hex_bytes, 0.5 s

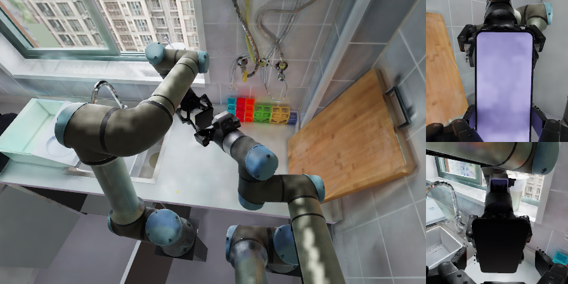R -63 614 467, -48 42 77, 85 0 53, 87. L -87 669 507, 52 26 -82, -85 1 -53, 72. Camera 983, -6 85 53, 100 7 0

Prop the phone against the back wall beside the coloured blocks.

7FD7F18A3800800800001800800800800800800A31
